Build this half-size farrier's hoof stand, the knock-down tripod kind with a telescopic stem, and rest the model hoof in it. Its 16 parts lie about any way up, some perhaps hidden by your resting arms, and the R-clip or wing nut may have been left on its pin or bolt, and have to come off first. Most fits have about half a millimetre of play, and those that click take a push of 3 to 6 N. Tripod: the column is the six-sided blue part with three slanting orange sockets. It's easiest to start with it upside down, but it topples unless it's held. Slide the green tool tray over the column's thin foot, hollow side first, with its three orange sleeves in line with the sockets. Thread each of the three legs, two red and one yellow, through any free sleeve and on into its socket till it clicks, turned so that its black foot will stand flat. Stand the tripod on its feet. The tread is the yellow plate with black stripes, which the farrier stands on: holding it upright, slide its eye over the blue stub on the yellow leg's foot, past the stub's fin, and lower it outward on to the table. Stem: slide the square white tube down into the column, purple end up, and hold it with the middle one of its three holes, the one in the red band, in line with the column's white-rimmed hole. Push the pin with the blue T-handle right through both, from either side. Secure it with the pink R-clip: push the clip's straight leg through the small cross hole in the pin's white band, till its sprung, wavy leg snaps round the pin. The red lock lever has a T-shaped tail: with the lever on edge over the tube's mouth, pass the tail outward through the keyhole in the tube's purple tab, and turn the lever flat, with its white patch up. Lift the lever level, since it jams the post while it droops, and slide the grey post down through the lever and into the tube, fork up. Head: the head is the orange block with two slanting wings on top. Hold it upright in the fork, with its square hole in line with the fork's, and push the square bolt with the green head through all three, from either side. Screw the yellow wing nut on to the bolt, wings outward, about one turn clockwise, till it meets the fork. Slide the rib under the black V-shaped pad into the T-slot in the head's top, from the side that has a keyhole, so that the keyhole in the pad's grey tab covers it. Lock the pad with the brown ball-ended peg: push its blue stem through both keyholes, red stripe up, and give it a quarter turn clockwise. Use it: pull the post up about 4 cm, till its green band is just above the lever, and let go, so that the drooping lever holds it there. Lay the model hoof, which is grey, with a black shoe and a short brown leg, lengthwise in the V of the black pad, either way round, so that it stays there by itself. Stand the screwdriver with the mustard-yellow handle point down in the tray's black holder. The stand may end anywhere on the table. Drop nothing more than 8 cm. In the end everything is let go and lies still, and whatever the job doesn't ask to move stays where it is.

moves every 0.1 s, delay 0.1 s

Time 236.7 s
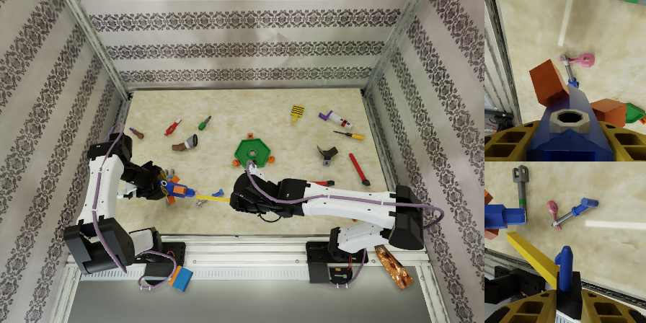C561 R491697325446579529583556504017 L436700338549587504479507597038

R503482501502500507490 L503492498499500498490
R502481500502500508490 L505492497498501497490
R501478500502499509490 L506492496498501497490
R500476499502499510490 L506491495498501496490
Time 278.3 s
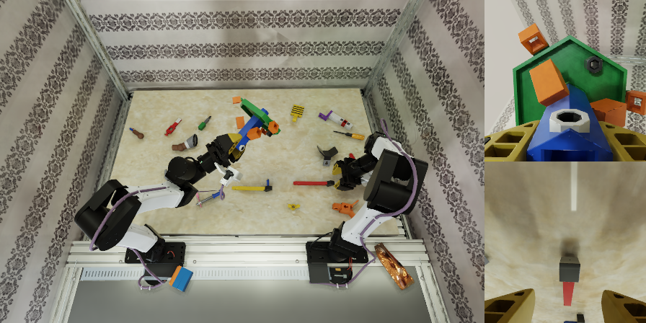C561 R583730359456590502495500400048 L498661361582463544530593520038

hold
R499501500
R498503500
R496507500
R494511500
R493513501
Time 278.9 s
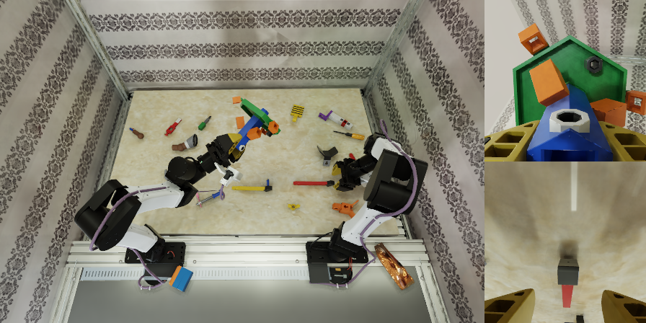C561 R582731358456590502496500400048 L498661361582463544530593520038

R493513502
R494511504
R496509504
R496508504
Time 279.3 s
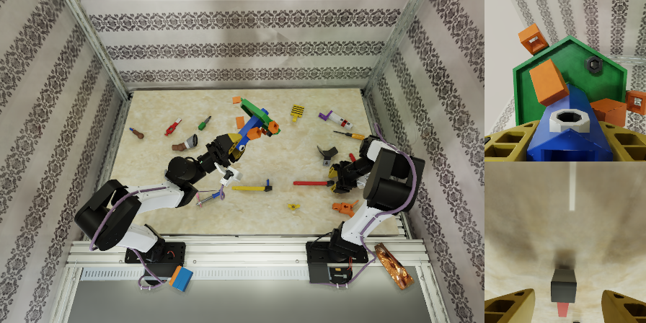C561 R580735358456590501498500400048 L498661361582463544530593520038

R496508503
R495508502
R496507502
R497505502
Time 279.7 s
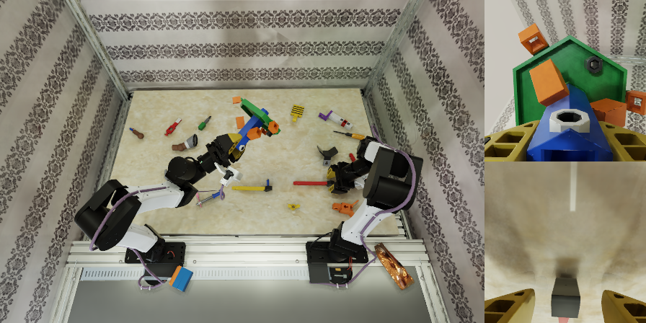C561 R579738358456590502498501400048 L498661361582463544530593520038

R498503502
R498502502
R498501502
R498501501
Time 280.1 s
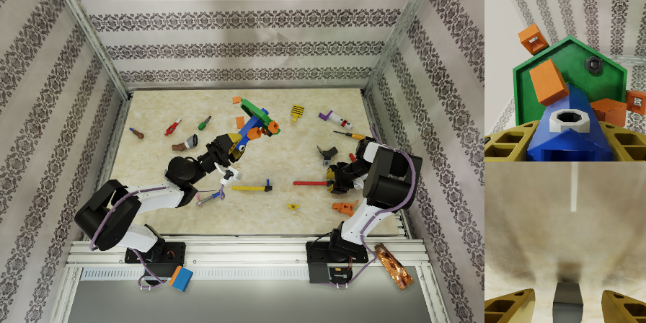C561 R579738359456590502497501400048 L498661361582463544530593520038

hold
hold
hold
hold
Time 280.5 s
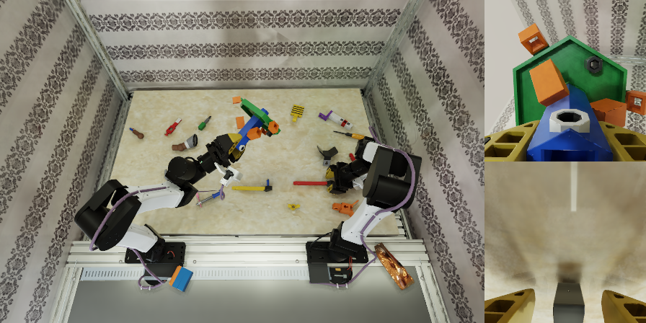C561 R579739359456590502496500400048 L498661361582463544530593520038

R500500500500500500460
R500500500500500500460
R500500500500500500474
R500500500500500500486
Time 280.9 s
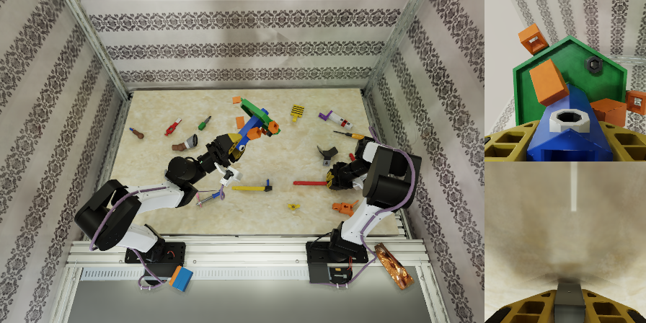C561 R579739359456590502495500400016 L498661361582463544530593520038

R500500500500500500485
R500500500500500500485
R501492500
R501485500
R501477500
R502470500
R502472501
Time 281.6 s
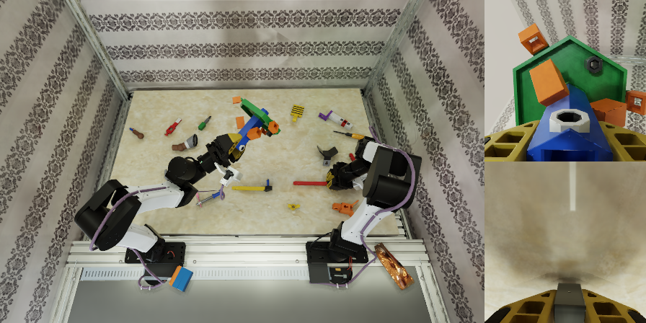C561 R579738359456590501495499400016 L498661361582463544530593520038

R502476500
R501482498
R501485498
R502485500
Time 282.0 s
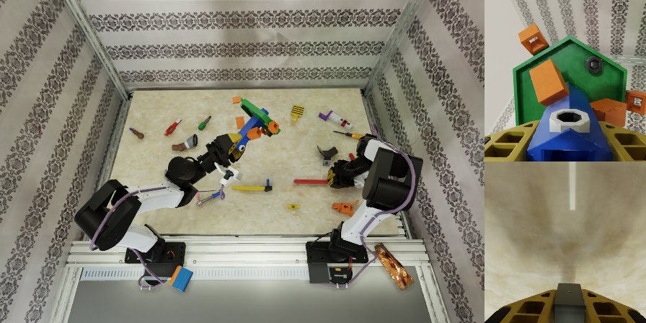C561 R579735359455590501495499400016 L498661361582463544530593520038

R502485500
R502487501
R501492500
R500497499
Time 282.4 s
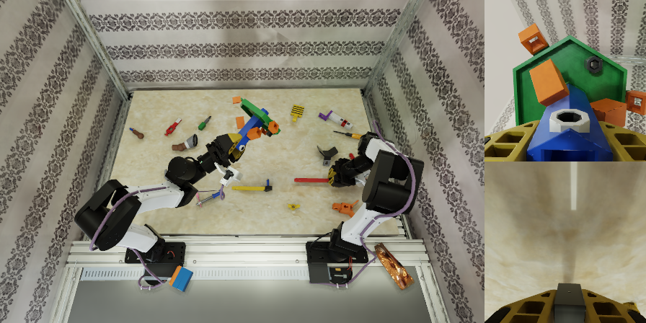C561 R579732359456590502495500400016 L498661361582463544530593520038

hold
hold
hold
hold
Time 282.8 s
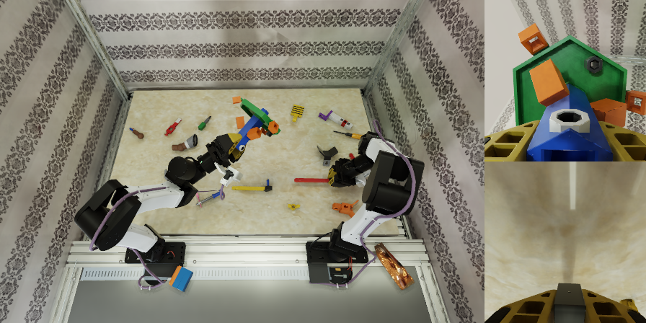C561 R579731358456590501495499400016 L498661361582463544530593520038

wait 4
R502499505503500499490 L501501506501499500490
R502498510506499498490 L503501512502499501490
R504494522514498496490 L508503529507498502490
R507489534522497493490 L509502543512498503490
R509481547530495491490 L512503557518498504490
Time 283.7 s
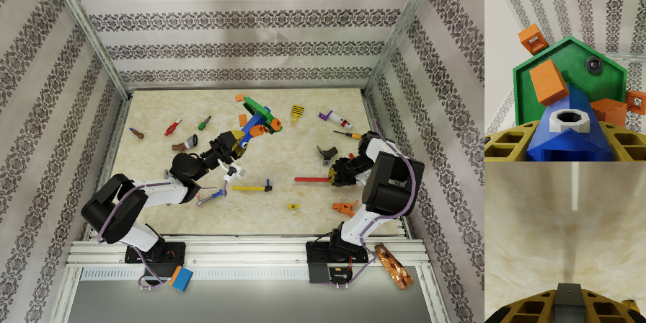C561 R579730360457590505496503400016 L500664367582466545528594521038

R509476555536494489490 L513501559522499505490
R507469559538493488490 L516498558525500505490
R506463561541492488490 L517496556527501506490
R504456558541492488490 L517498556527501506490
